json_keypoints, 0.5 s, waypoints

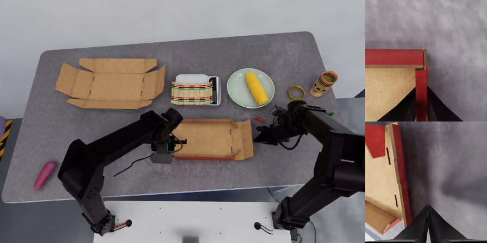R 283 -260 35, 1 61 -79, -9 -79 -61, 0. L 269 97 28, 1 1 -100, 4 100 1, 8. Camera 0 -14 878, 41 4 -91, -2 -100 -5
{"right": {"points": [281.3, -332.8, 129.9, 283.5, -252.0, 40.7, 281.7, -267.8, 28.6]}, "left": {"points": [267.7, 94.9, 148.5, 269.3, 110.8, 28.7, 268.0, 82.3, 28.3]}}

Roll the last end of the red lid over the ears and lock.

{"right": {"points": [286.6, -280.3, 140.5, 291.0, -188.4, 61.0, 289.3, -218.8, 35.7]}, "left": {"points": [267.4, 94.9, 146.6, 267.3, 106.9, 26.7, 266.5, 86.9, 26.4]}}
